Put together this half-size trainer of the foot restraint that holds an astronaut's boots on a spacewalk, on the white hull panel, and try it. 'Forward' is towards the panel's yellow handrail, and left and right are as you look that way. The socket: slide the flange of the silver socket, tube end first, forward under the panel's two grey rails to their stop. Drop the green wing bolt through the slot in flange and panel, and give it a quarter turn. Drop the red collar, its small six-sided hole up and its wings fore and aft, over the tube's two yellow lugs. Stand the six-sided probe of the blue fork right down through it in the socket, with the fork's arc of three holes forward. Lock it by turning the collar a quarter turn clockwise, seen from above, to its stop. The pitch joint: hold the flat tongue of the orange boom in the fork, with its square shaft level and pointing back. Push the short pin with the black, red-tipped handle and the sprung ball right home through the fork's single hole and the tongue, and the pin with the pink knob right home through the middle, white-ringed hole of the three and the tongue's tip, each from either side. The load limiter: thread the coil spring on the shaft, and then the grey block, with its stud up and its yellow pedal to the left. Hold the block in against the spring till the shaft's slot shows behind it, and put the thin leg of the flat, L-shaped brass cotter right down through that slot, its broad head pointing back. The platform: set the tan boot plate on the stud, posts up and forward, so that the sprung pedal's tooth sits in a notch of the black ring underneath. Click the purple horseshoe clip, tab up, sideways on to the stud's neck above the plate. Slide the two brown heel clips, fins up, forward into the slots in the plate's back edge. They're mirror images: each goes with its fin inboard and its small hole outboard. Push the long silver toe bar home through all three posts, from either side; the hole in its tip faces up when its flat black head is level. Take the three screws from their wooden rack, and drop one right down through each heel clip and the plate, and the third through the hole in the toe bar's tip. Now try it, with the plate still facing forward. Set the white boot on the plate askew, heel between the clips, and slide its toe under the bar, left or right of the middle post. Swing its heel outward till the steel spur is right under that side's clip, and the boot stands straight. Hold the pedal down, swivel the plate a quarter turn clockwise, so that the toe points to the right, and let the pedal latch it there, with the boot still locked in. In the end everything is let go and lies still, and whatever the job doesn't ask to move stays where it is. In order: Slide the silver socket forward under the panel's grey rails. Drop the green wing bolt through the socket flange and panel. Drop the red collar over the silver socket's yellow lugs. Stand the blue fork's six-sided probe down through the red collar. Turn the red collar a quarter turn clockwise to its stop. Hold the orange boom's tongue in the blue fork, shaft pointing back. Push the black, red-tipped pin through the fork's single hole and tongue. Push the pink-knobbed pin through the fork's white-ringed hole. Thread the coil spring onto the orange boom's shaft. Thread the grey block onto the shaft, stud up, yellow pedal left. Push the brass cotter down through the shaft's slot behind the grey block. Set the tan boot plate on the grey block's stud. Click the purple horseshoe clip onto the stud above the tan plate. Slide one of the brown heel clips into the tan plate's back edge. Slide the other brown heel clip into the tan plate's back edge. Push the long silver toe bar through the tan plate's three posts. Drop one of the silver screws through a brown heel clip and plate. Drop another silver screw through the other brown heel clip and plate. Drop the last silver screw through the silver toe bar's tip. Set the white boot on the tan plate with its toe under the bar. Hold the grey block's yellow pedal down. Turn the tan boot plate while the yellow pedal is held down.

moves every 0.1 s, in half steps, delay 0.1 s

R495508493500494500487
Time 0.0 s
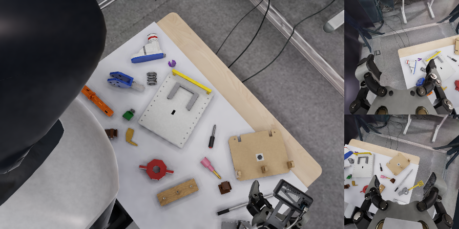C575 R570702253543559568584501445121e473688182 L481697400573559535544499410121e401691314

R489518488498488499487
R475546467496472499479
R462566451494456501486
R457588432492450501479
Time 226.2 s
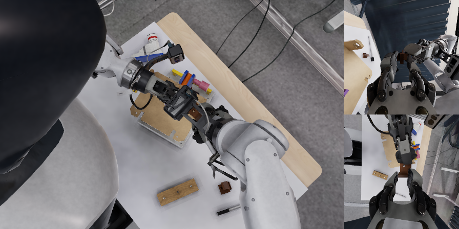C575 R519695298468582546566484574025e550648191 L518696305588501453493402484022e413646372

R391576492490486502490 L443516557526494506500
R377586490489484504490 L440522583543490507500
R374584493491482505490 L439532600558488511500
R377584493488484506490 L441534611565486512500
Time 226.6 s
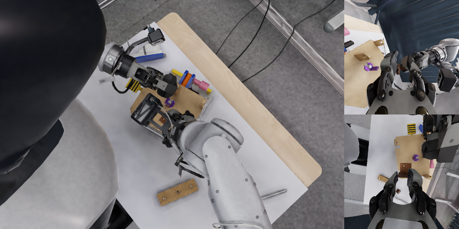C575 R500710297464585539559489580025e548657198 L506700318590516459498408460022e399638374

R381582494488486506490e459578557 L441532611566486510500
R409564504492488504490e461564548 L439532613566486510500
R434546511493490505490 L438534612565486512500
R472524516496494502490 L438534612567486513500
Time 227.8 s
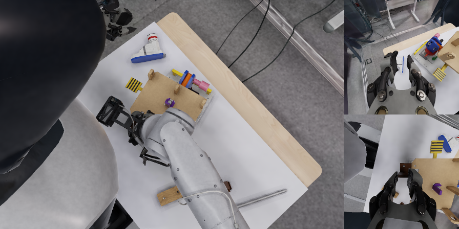C575 R478726300458586529551496586025e541671212 L478717372586546523526499404022e374626369

L498504499
L498504499
L498504499
L498504499
L498504499
L497502500
L498502499
hold
R502500501499500504490
R502498504501500508490
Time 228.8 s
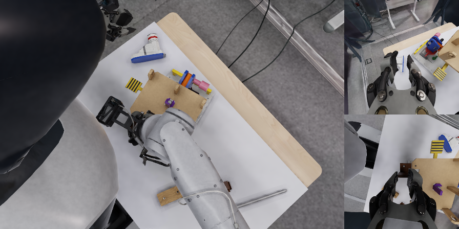C575 R478727299457586528550497587025e541671212 L478717371585547523526499404022e375626369

R505496509502500507490
R508498509
R507500511
R504502511
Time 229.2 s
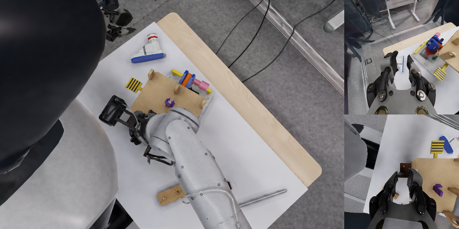C575 R479727300455585528550498587025e542671212 L478717371585547523526499404022e375626369

R502500510
R502498510
R504496508
R504496508
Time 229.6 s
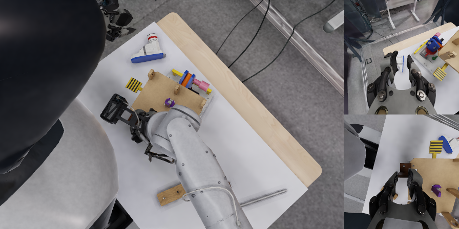C575 R479727301455585528550498587025e541671212 L478717371585547523526499404022e375626369

R502494507
R501490506
R502492507
R504494508
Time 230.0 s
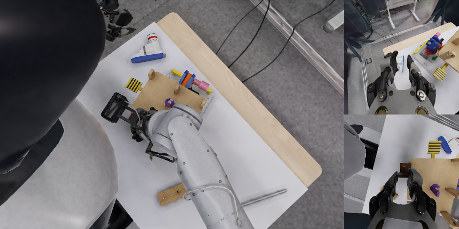C575 R480726302454585528550498587025e542671213 L478717371585547523526499404022e375626369

R505498509
R507500511
R507498513
R509498515
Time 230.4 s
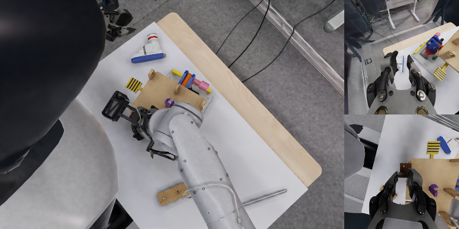C575 R480727303454585527550499587025e542671214 L478717371585547523526499403022e375626369

R512498517
R513498519
R500500500500500500490
R500500500
